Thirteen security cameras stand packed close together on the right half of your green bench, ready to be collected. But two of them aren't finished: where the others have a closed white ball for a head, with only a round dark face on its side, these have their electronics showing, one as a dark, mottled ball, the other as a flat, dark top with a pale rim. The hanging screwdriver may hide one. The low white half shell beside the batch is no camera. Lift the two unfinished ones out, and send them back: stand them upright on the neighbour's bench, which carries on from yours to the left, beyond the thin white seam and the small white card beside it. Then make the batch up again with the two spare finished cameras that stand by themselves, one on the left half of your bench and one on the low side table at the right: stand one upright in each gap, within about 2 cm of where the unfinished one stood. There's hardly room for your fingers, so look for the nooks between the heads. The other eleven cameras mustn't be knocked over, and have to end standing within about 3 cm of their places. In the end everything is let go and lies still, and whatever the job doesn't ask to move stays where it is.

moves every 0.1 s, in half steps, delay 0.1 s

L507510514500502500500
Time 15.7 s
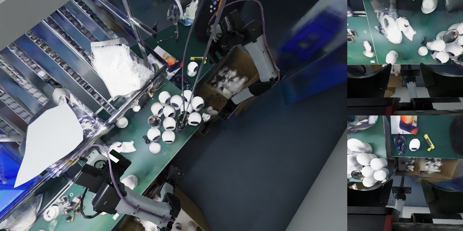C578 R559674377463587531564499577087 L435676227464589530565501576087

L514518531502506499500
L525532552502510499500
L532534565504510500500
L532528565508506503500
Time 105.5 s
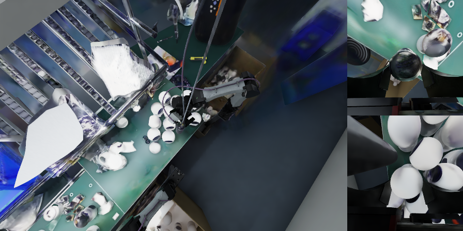C578 R514724292467581452428512569082 L382723125444583506509499600081

R510536506 L498522501
R510538506 L496520497
R510538506 L494518497
R512538505 L495520496
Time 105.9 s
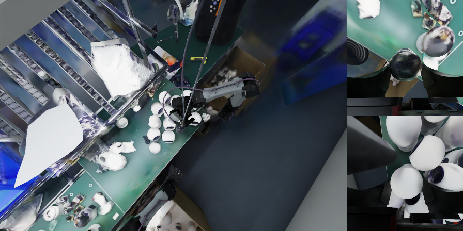C578 R514726292467581452428512569082 L382725125445583507509498600081

R512538505 L496520497
R513538507 L499522498
R514538506 L499520498
R513536507502500495490 L496512497496500505490
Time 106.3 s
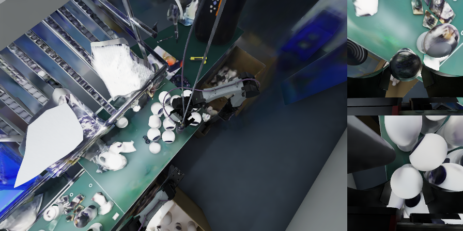C578 R514727292467581452428511569082 L382728125445583507509498600081

R500500500500500500490 L500500500500500500490
R500500500 L500500500500500500490
hold
hold
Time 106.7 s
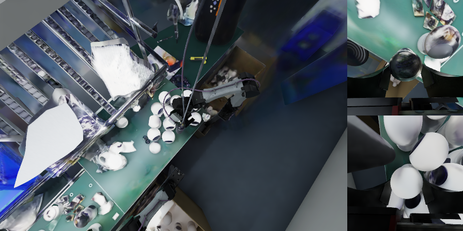C578 R514728292466581452428511569082 L382728125444583506509499600081

R503504501
R506508503501500497490
R509512504502500495490
R510514506501500493490
R512518505501500493490
R513522507501500493490
R513528507501500493490
R514532506501500493490
R514532506501500493490
R514532506501500493490
R514530506501500493490
R514530506501500493490
R514526504501500493490
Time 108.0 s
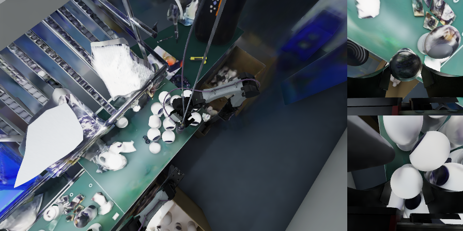C578 R514729292467581452428511569082 L382728125444583506509499600081

R509518504
R505510502
R505510502
R505510502
R505510502
R505510502
R505510502
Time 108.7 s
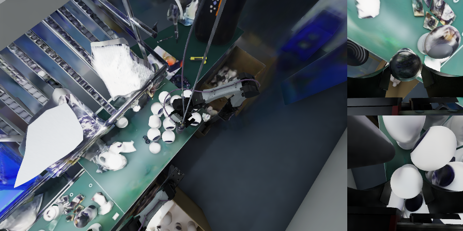C578 R515731292468581451428512568082 L382728125444583506509499600081

R506508503
R500500500500500500490
hold
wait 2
R500500500500500500514 L500500500500500500514
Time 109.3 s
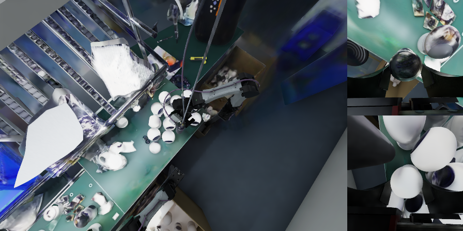C578 R515731292468581451428512568082 L382728125444583506509499600081

R500500500500500500506 L500500500500500500507
R500500500500500500505 L500500500500500500506
R498496501
R496490500
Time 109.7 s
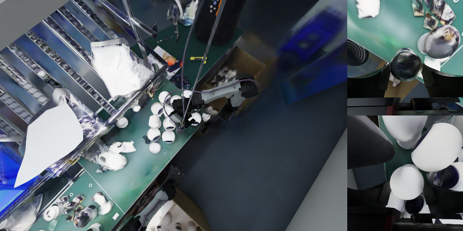C578 R515732292469581451428513568086 L382728125444583506509499600086

R496490500
R496480500 L500490500
R495468503 L500478500
R493450504 L500460500
R491434505 L503450501
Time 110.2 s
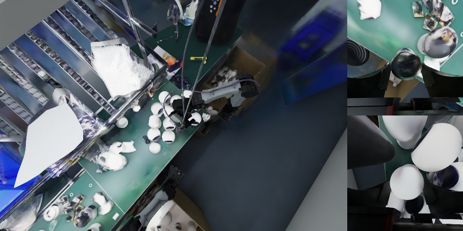C578 R515731292469581451428513568086 L381724125443582506509499600086

R494416505 L505446506
R499406507 L510450511503502494500
R508412516500504500500 L527460533509510486500
R520422521501508497500 L540472556512518480500
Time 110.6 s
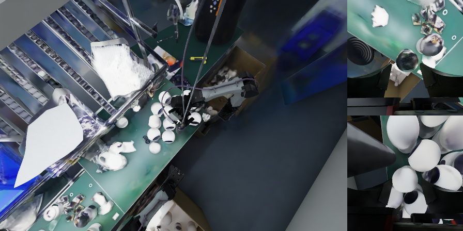C578 R511720292466580451428511568086 L380710124441580504509502600086

R529444521503508496500 L544496563513520477500
R535448532503516496500 L546504580515524476500
R536450542504524498500 L547496589516528478500
R535452554504530500500 L546482591513530482500
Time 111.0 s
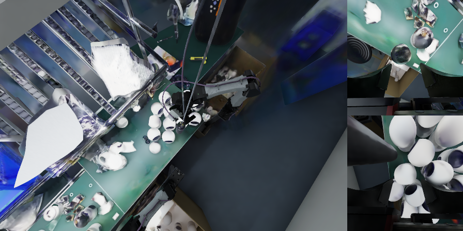C578 R514716295466581452430513570086 L386709130449585510516498599086

R532466544506526499500 L534474573511524490500
R537480544506526495500 L529468559509518495500
R538488546507528492500 L523462549506514499500
R538486550507530492500 L521458545504514503500
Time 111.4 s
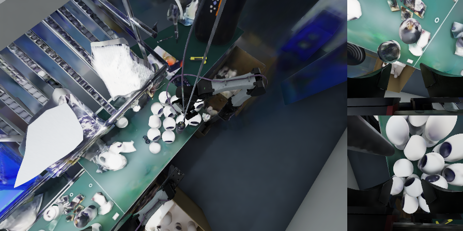C578 R517711301460580456437511577086 L390710138458589519524491597086

R536482547506528495500 L517458545504514503500
R532480540506524495500 L515460542502512504500
R528488528506520495500 L512468536504510503500
R526490525506518495500 L511472530505508504500
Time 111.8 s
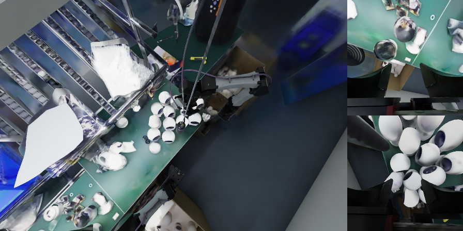C578 R519709306457581460444511582086 L392707141459589520527491596086

R526490525506518495500 L509474525503506505500
R527486529506518495500 L509474525503506505500
R527486529505520497500 L508474523503506505500
R527486529505520497500 L508478523505506504500
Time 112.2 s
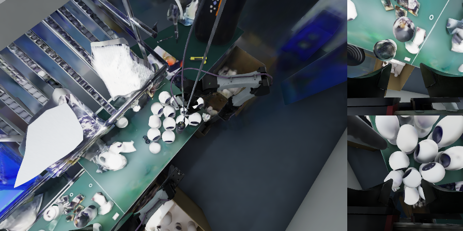C578 R520709308456581462447511584086 L392706142459589520528492596086

R526488523505516497500 L507486521504506503500
R519488519504514495500 L507496517504504500500
R519492515504512495500 L504504512
R518494513504510495500 L503506505
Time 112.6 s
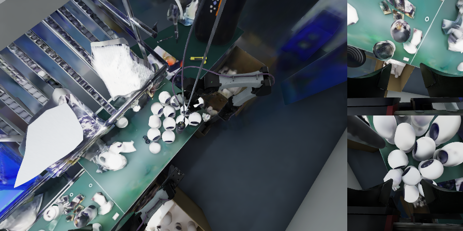C578 R521708310455581463450511586086 L393703144457588522530491595086

R515492512505510497500 L500504500
R515492512505510497500
R513492511505510497500
R509494509504506498500
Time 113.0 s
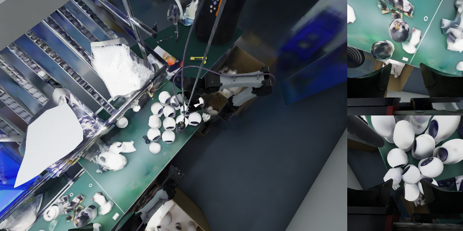C578 R523707311454582466452510587086 L393704145458588523530490595086

R505498504
hold
hold
hold
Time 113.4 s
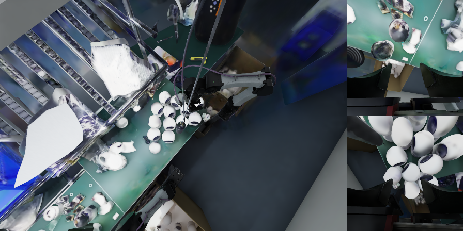C578 R524707312455583468454509588086 L393704145458588523530490595086

R497498499
hold
hold
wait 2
L499504498
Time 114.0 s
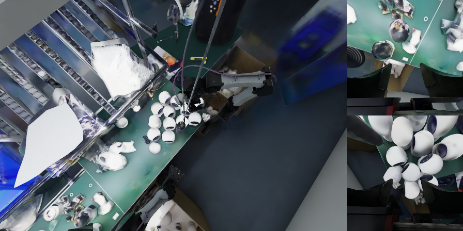C578 R524707312455583468454509588086 L393703145458588522531491595086

L500506500
L500506500
L500506500
L502506499
L502506499
L502506499
L500506500
L502506499
L502506499
L502506499
L502506499
L503506501
L502504499
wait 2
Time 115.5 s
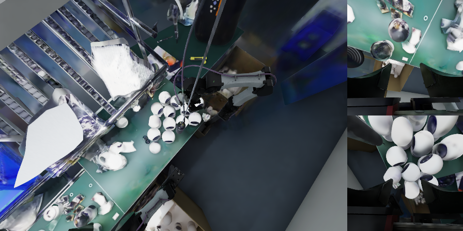C578 R524707312455583468454509588086 L393704145458588523530490595086

hold
hold
hold
hold
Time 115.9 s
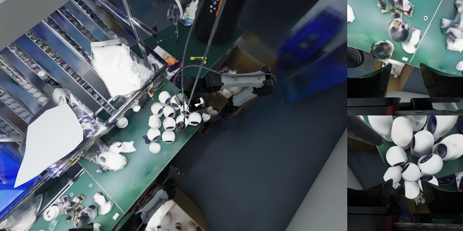C578 R524707312455583468454509588086 L393704145458588523530490595086

done
